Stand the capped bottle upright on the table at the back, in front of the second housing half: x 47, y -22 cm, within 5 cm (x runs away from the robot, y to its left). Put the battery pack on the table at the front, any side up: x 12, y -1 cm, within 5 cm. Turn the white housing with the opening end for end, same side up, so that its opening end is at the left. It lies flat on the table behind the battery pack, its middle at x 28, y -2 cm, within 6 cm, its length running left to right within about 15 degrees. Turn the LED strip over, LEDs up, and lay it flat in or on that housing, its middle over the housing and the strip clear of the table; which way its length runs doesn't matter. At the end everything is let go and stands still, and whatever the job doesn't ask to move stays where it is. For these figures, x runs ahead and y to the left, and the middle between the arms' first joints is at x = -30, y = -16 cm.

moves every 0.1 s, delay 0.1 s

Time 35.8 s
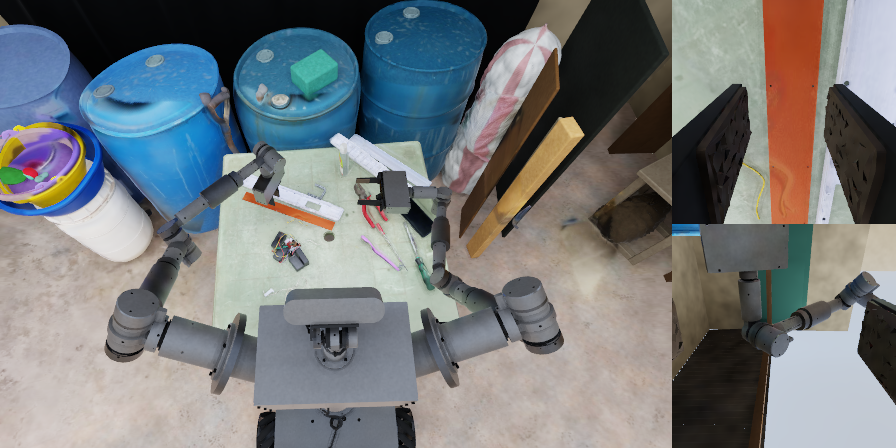C563 R522783426400491496504499400078e582770342 L445820438499600501536500593045e391744366

L499514498500500500505
L499514498
L499512498
L499510499
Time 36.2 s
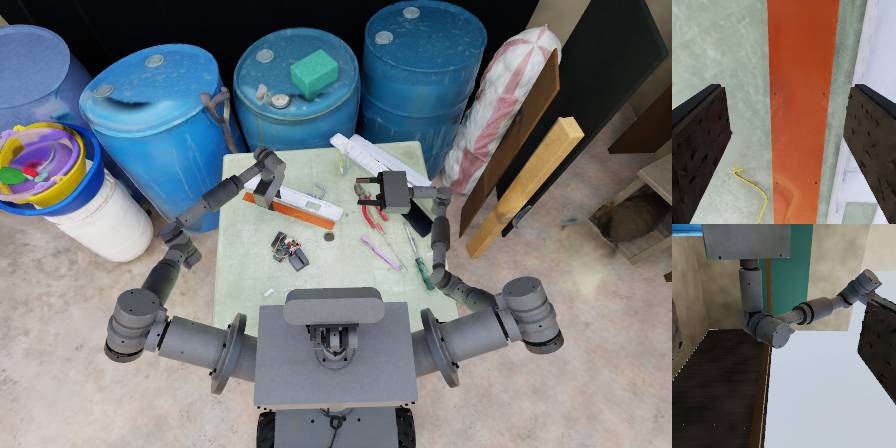C563 R522783426400491496504499400078e582770342 L445826438500600500536500593050e391746365

L500510499
L500509499
L500507499
L499506500
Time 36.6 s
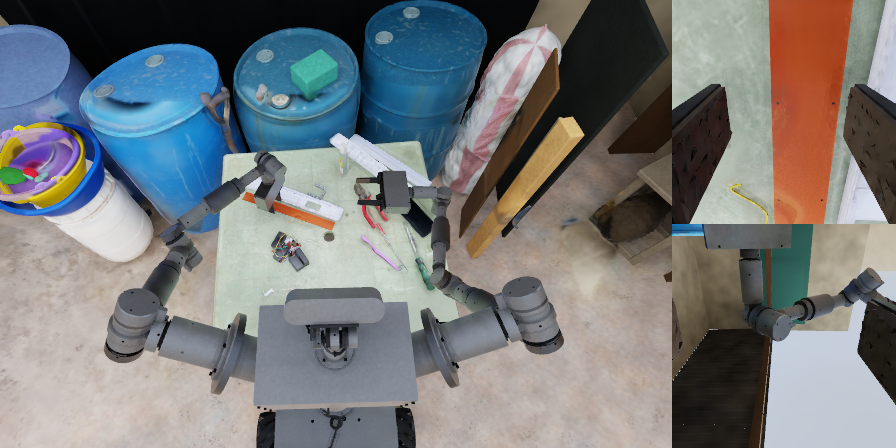C563 R522783426400491496504499400078e582770342 L445829437500600500536500593050e391747364

L500506500
L500506500
L500506499
L500503499
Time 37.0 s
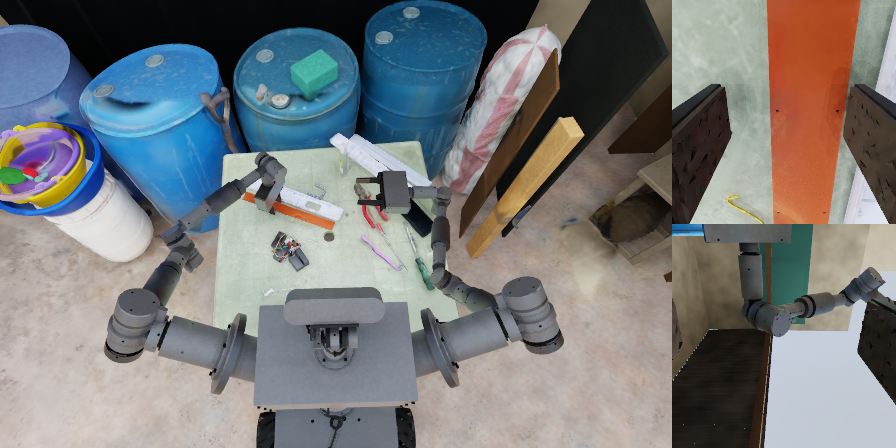C563 R522783426400491496504499400078e582770342 L445832437500600500536500593050e392747364

L501502501
L501502503
L501502503
L501502503
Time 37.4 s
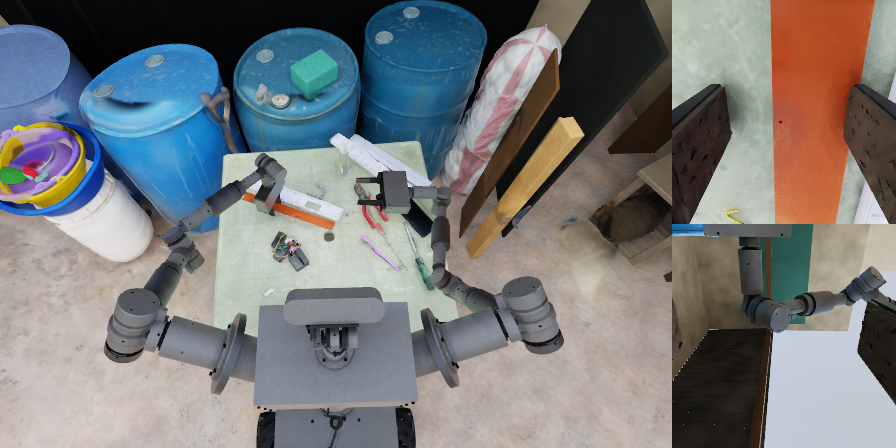C563 R522783426400491496504499400078e582770342 L444834437499600500536501593050e393748364

L502501503
L502501502
L501501502
L500502501
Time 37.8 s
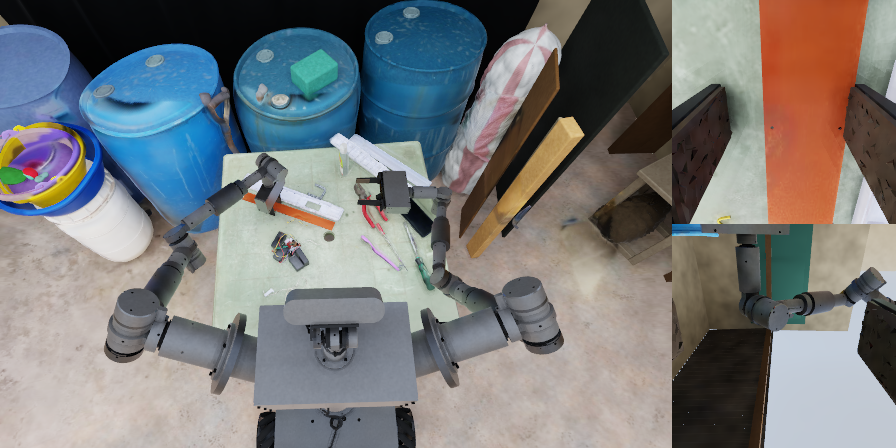C563 R522783426400491496504499400078e582770342 L444834438499600500536501593050e394747364

L500502500
L500503500
L501503500
L501502500
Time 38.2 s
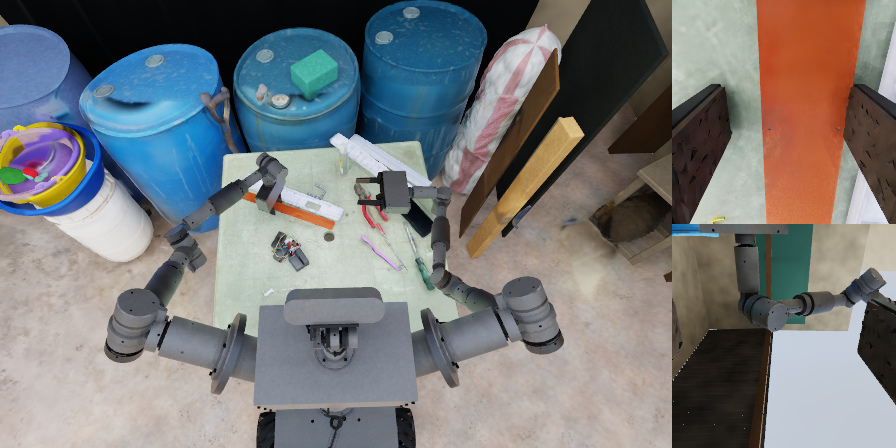C563 R522783426400491496504499400078e582770342 L445834439499600500536500593050e395747364

L500502500
L500503500
L500503500
hold
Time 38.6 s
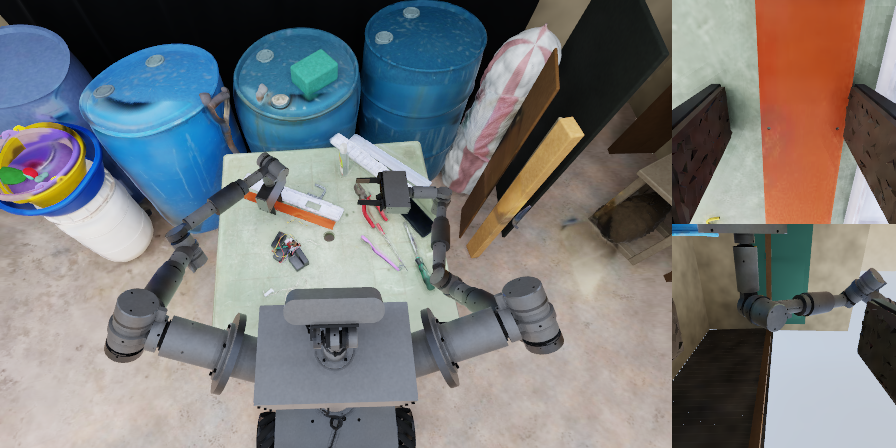C563 R522783426400491496504499400078e582770342 L445834440499600501536500593050e395747365

L500501500500500500481
L500501500500500500481
L500501499500500500492
L500501498
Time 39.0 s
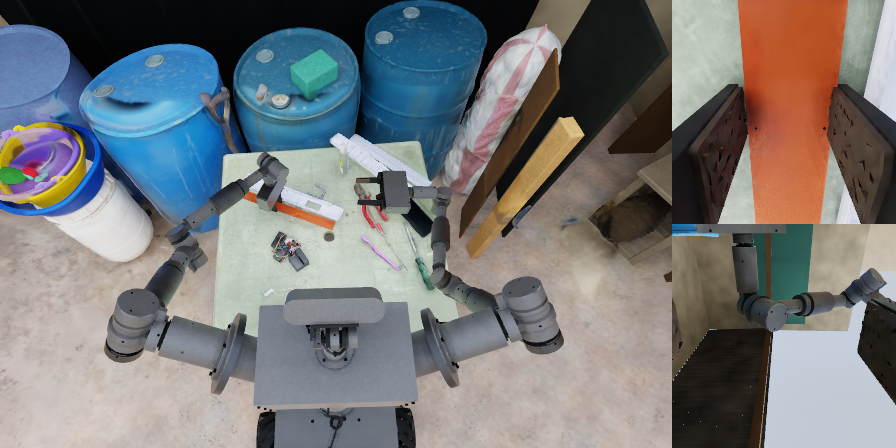C563 R522783426400491496504499400078e582770342 L445834440500600502536498593035e395747365

L499501499
hold
L500501499499500500507
hold
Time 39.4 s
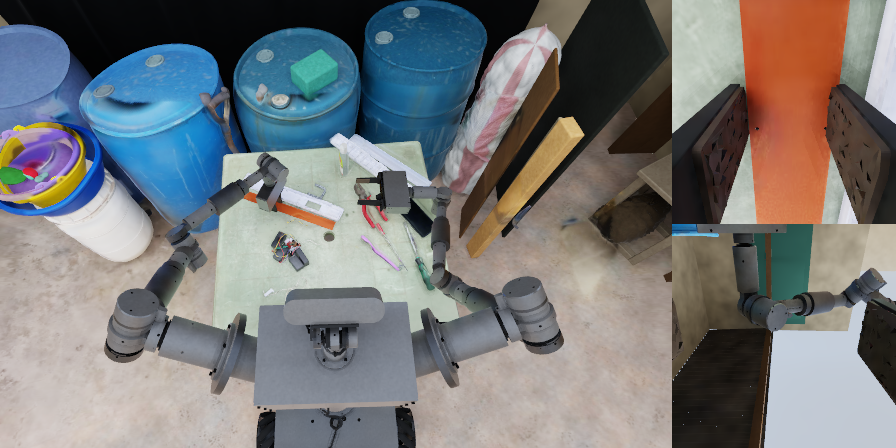C563 R522783426400491496504499400078e582770342 L445834440500600502536499593034e395747365

hold
hold
hold
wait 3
L500498499500500500514
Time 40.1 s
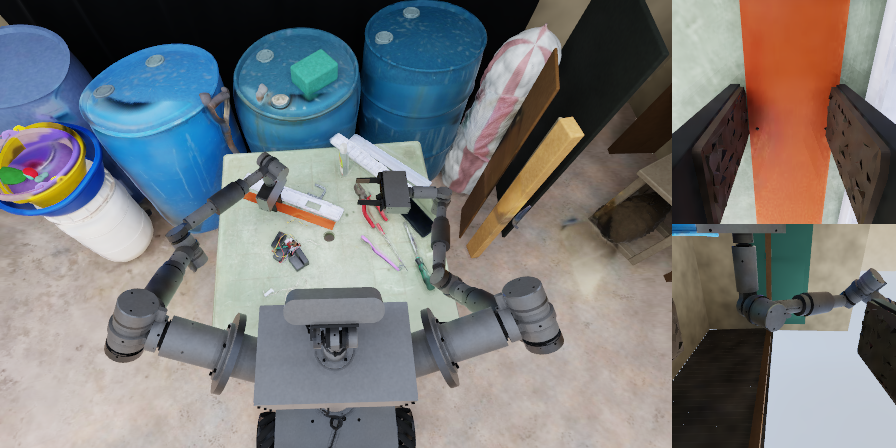C563 R522783426400491496504499400078e582770342 L445834440500600501536499593034e395747365

L500494500
L501496502500500500507
L501498503
L501499502
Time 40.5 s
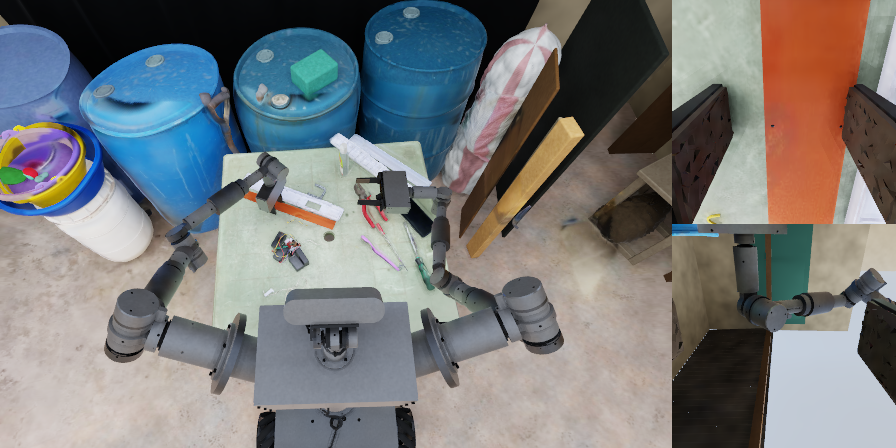C563 R522783426400491496504499400078e582770342 L445834439500600500536500593049e395747365

L501500502
L501500503
L501500502
L501502500
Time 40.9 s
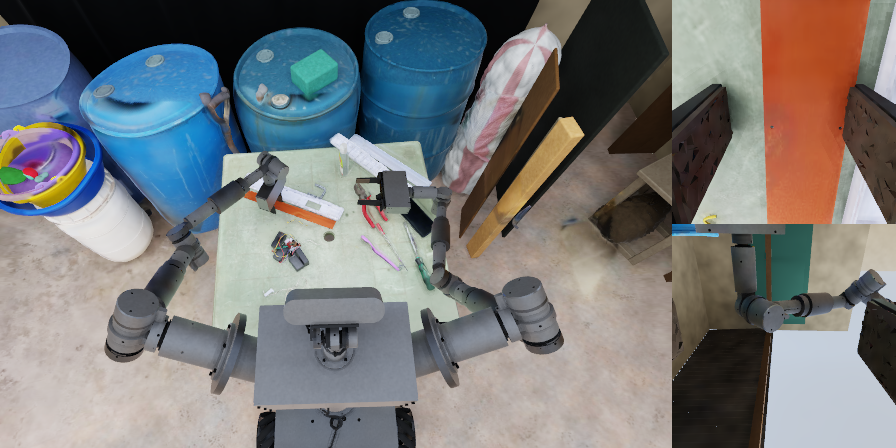C563 R522783426400491496504499400078e582770342 L445834440499600500536500593049e396746365

L500503500
L500502500
L500502500
L500503500
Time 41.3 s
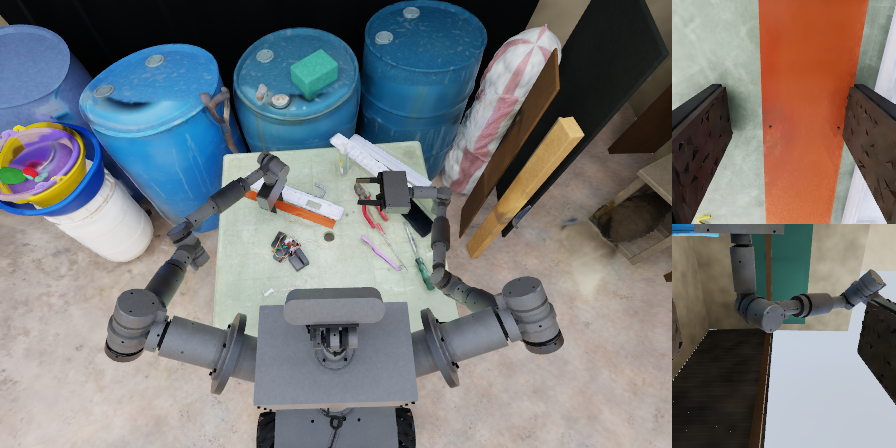C563 R522783426400491496504499400078e582770342 L446834441500600500536500593049e397746365

L500503500
L500502500
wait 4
L498501495
L496501491
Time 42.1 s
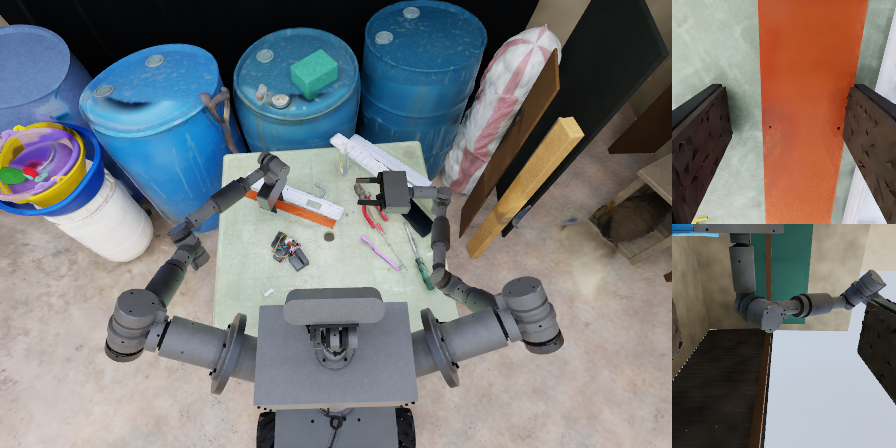C563 R522783426400491496504499400078e582770342 L446834441500600502536499593049e396747365

L495501489
L495501489
L496501492
L497498497
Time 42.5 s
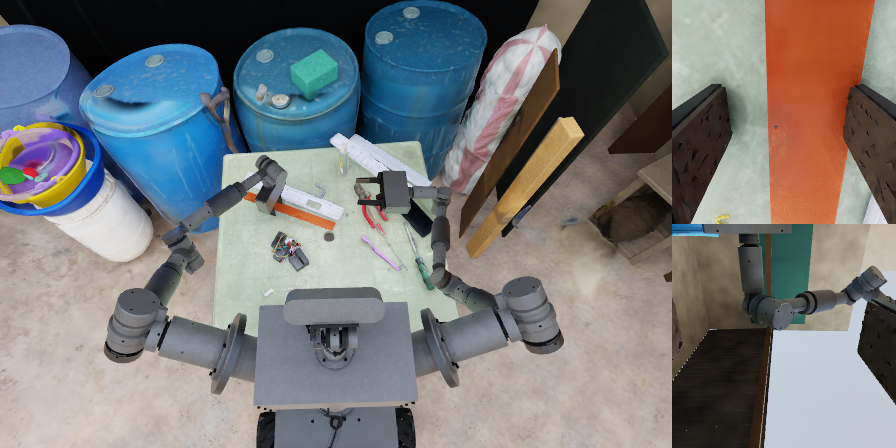C563 R522783426400491496504499400078e582770342 L445834437500600502536498593049e392748363

L499494499
L499490499
L500486500
L503486507
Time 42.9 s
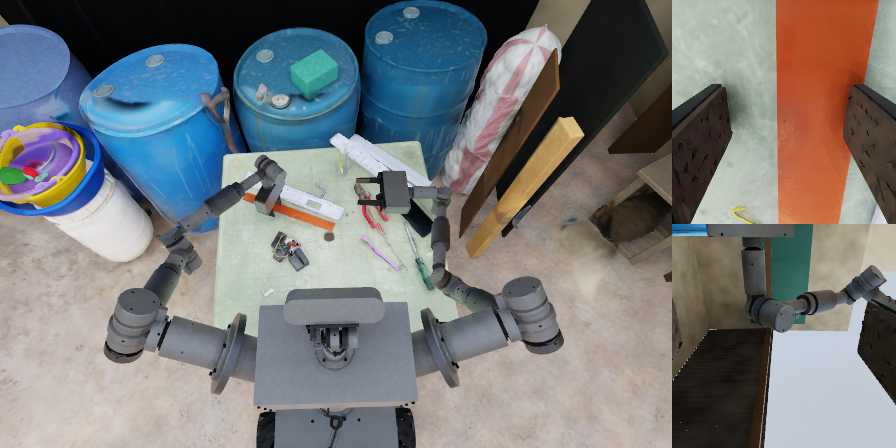C563 R522783426400491496504499400078e582770342 L444832436499600500536500593050e392748363

L505487513
L504491510
L502496503
hold
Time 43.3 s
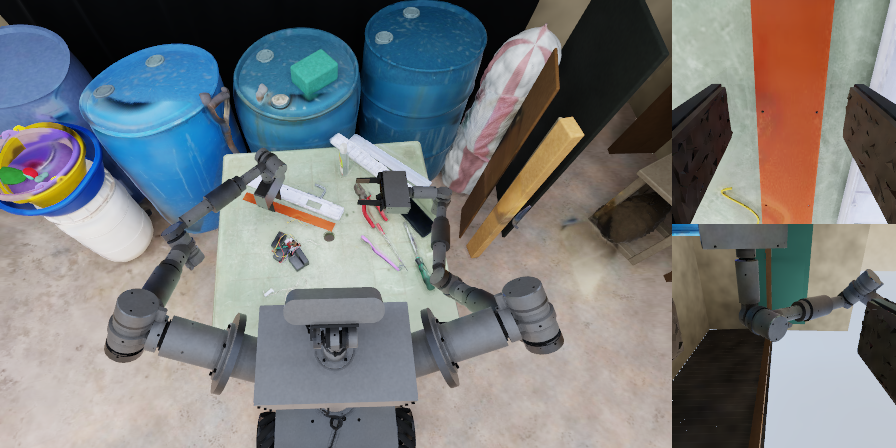C563 R522783426400491496504499400078e582770342 L445828439499600501536500593050e393746365

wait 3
L500503500
L500506499
L500507499
L500507499500501500500
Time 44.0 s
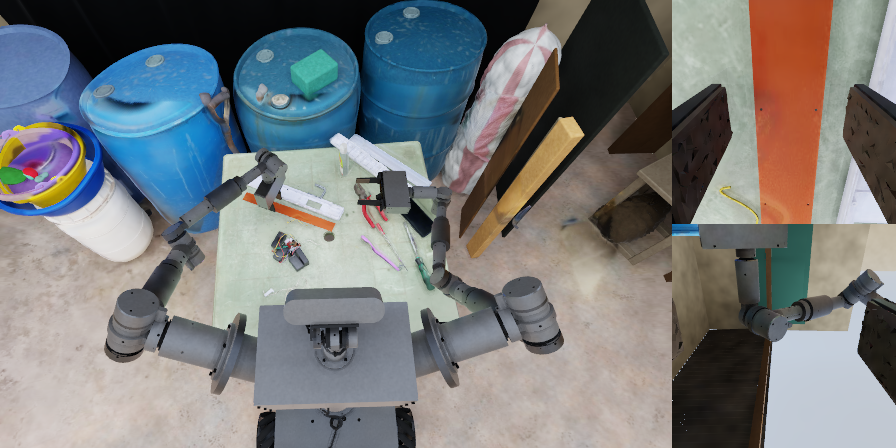C563 R522783426400491496504499400078e582770342 L445829439500600500536500593049e393746365

L499506498
L499505498
L500505499
L501504501
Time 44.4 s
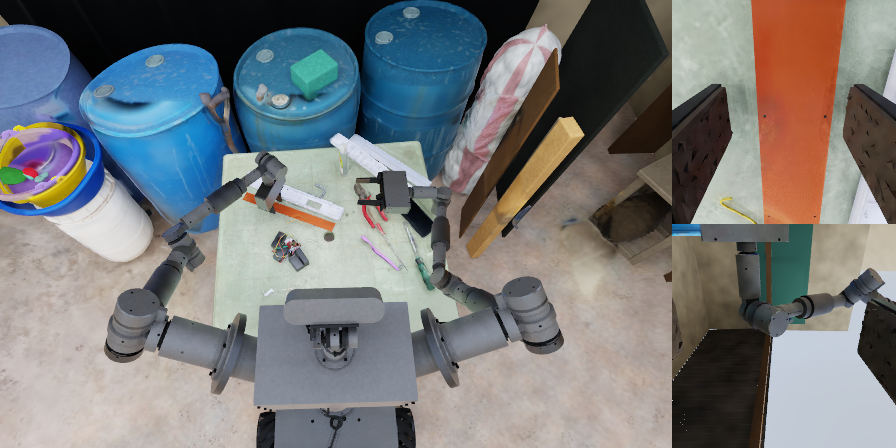C563 R522783426400491496504499400078e582770342 L445832438500600500537500593049e393747365

L501503502
L501502502
L500502502
L500503501
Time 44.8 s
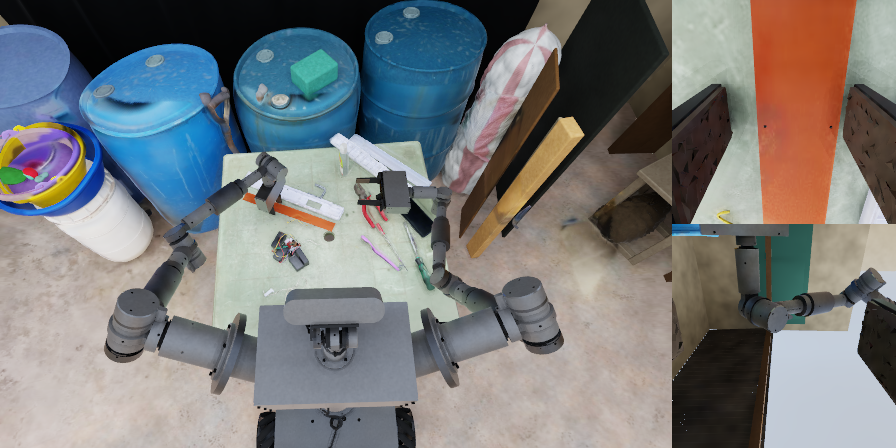C563 R522783426400491496504499400078e582770342 L444834438500600499536501593049e394747364

L501502501
hold
L501501501
L500503500
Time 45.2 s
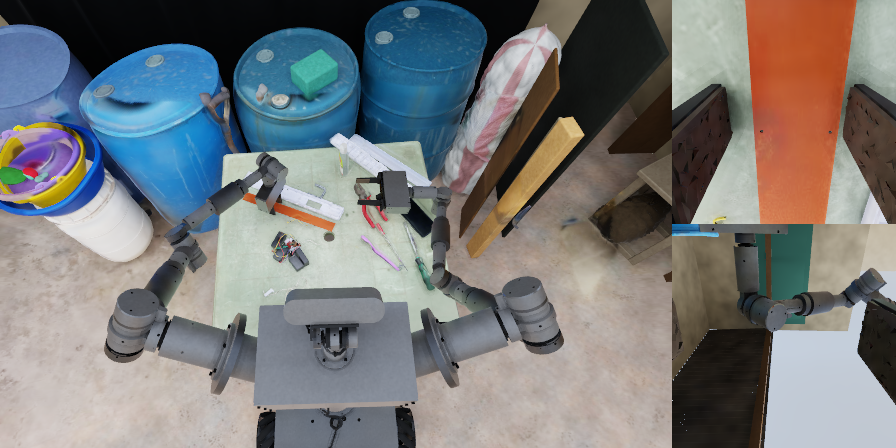C563 R522783426400491496504499400078e582770342 L445835439499600499536501593049e395747365

L500503500
L500502500
L500502500
L500502500
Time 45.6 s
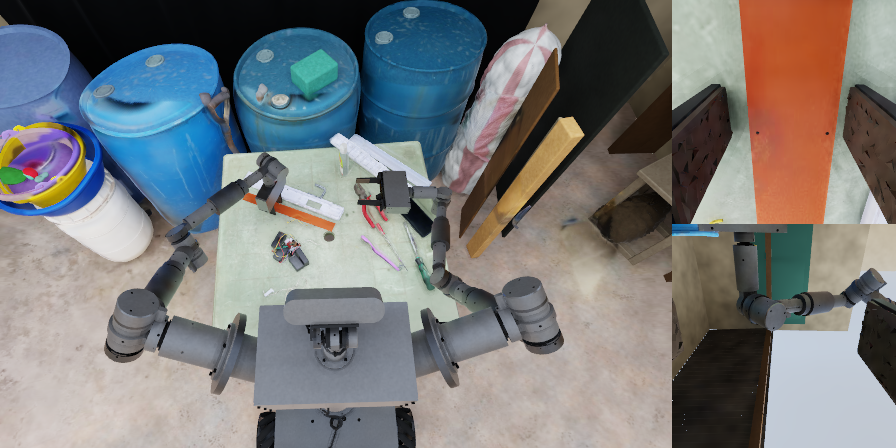C563 R522783426400491496504499400078e582770342 L445835439500600500537500593050e395747365

L501503500
L501503501
hold
hold
hold
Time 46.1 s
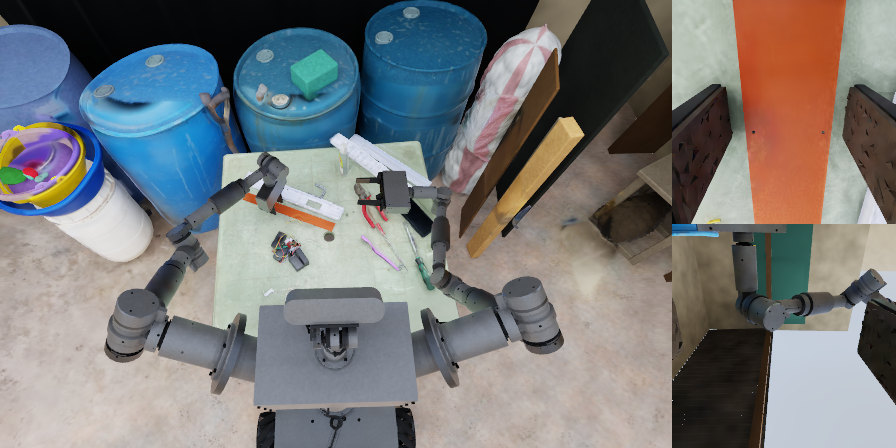C563 R522783426400491496504499400078e582770342 L445835439499600500537501593049e396747365

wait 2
L501501500500500500482
L501501500500500500482
L501501500500500500492
L497504498500500500494
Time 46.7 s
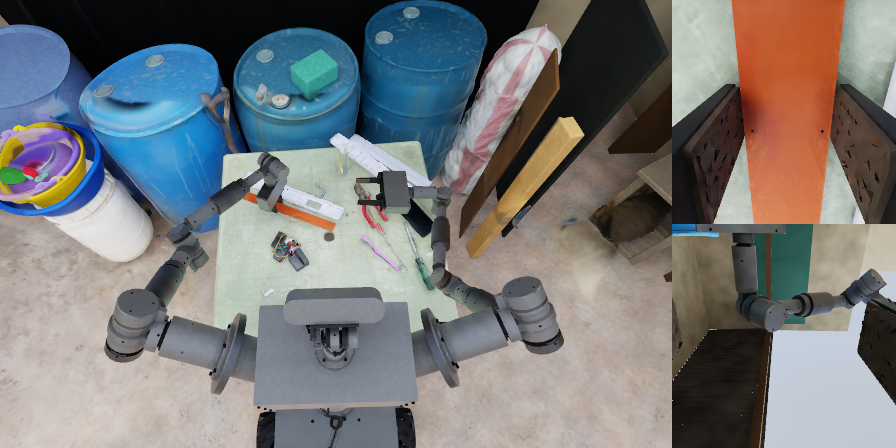C563 R522783426400491496504499400078e582770342 L446835440500600500537500593038e396747365

L497500498500500500494
L499500499500500500494
L500500500500500500504
hold
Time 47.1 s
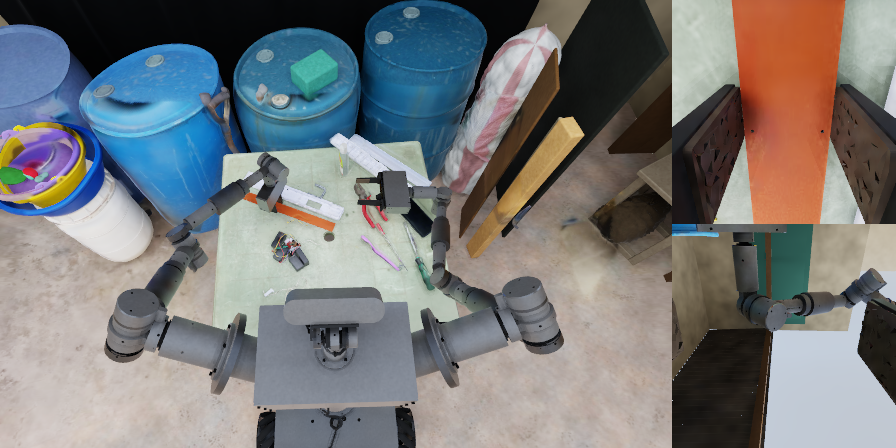C563 R522783426400491496504499400078e582770342 L446835440500600501538499593038e395747365

L500496500
L500492500
L500488500
L500485500
L500477501
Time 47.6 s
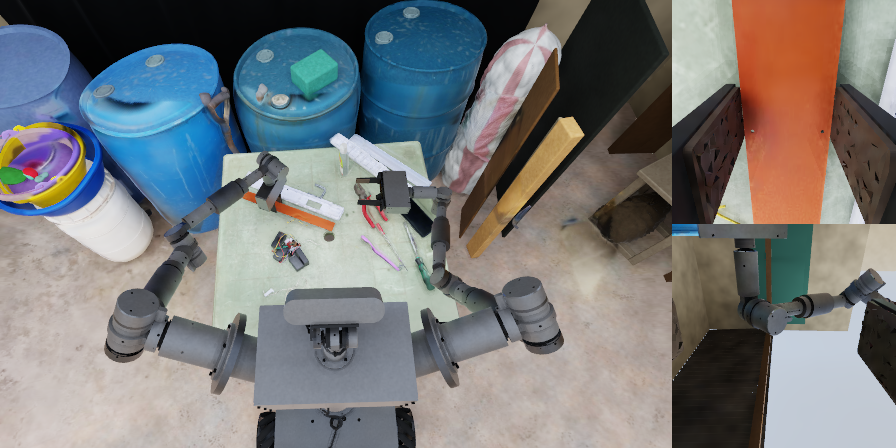C563 R522783426400491496504499400078e582770342 L445831439499600500538500593038e394746365

L500471501
L501468500499499495500
L503467500498498490500
L503472500497497486500
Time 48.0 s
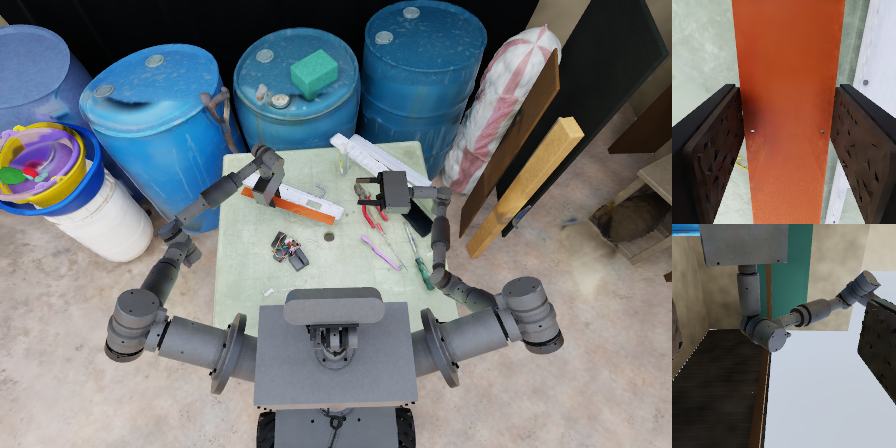C563 R522783426400491496504499400078e582770342 L446818439507600499536499593038e389744365

L505475499497497483500
L507477498496497482500
L508477498496497482500
L509476498497497482500
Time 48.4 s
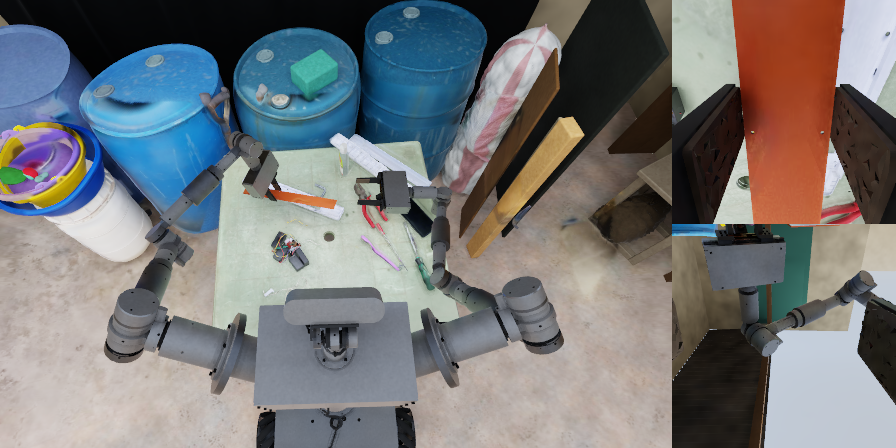C563 R522783426400491496504499400078e582770342 L450807438532595495532494595038e381745364

L510476498497497483500
L512476497496497483500
L514475496496497482500
L515475496496497482500
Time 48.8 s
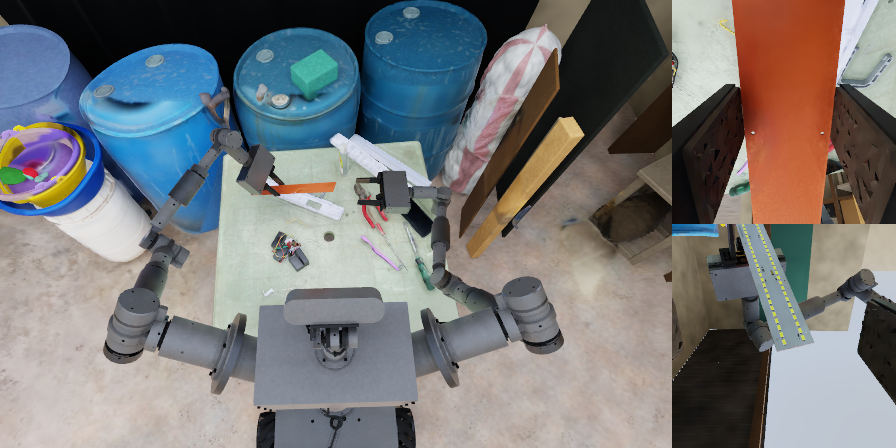C563 R522783426400491496504499400078e582770342 L455797437556583493526491596038e377747360

L516475496496497482500
L518474496496497482500
L518475495496497482500
L520474495497497482500
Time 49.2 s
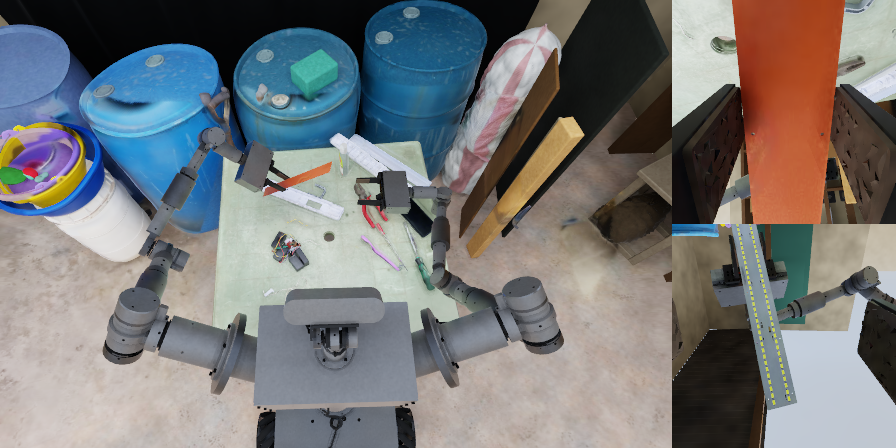C563 R522783426400491496504499400078e582770342 L462786436576565492519490598038e376752357

L521474494497497483500
L523473494496498483500
L524473494496498482500
L526473493496497482500
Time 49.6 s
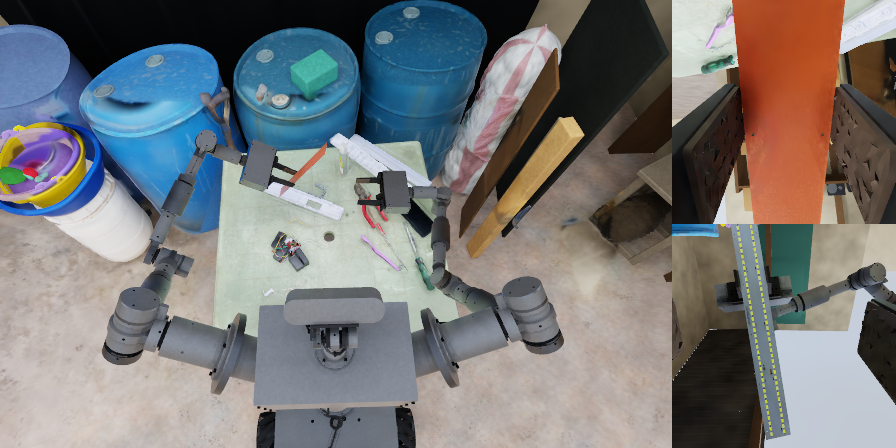C563 R522783426400491496504499400078e582770342 L472774434590542493513490599038e379757353

L527474492496497482500
L528473493496497482500
L529472493496497482500
L531472492497497482500
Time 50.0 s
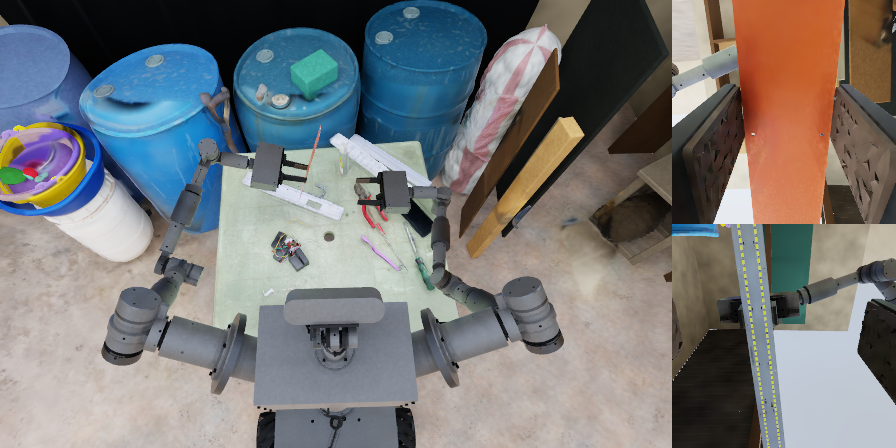C563 R522783426400491496504499400078e582770342 L483763431598517496506493600037e386764348

L532472491497497482500
L533472491496498482500
L534471491496498482500
L536470490496497482500
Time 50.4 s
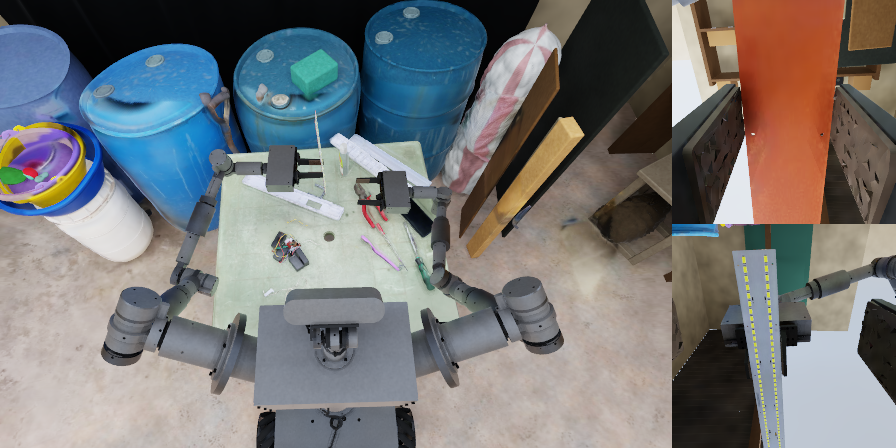C563 R522783426400491496504499400078e582770342 L497751428600490499500496600037e397770342

L537471490496497482500
L522484493498499490500
L506495497
hold
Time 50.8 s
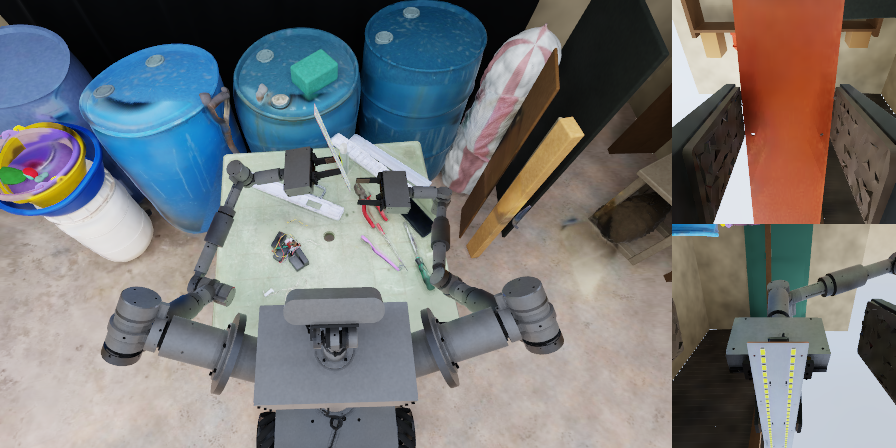C563 R522783426400491496504499400078e582770342 L507744425597475502498499600037e406773338

hold
hold
R490488499500500500489
R481475499500501500489
R479474499501501500487
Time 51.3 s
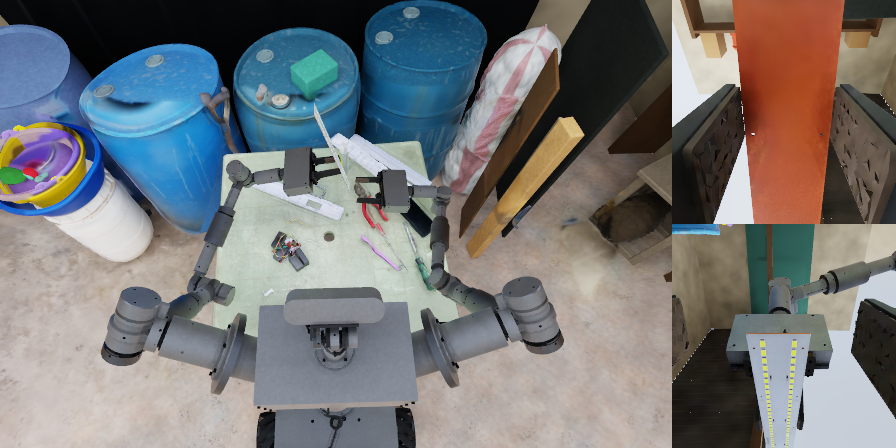C563 R519778426400491496504499400070e579770341 L507744425597475502498499600037e406773338

R482478498501500500490
R487484499500500499493
R491489499500500499495
R496495500
